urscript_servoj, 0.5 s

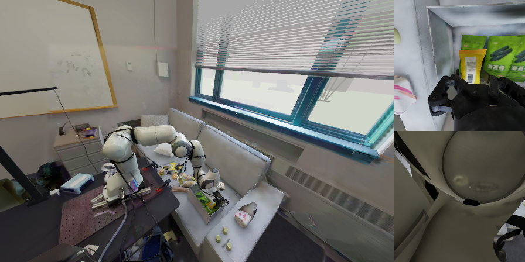R joints -28 83 -7 -80 -13 167 -13, 505 -357 62, -3 -17 -98, 7 98 -17, 66. Camera -73 -677 1075, 62 64 -45, 74 -67 6
servoj([-0.4837, 1.4469, -0.1214, -1.3894, -0.2191, 2.9109, -0.2290])
rq_move(51)

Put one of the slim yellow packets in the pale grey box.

servoj([-0.5004, 1.5275, -0.1082, -1.2745, -0.2185, 2.8926, -0.2426])
rq_move(52)
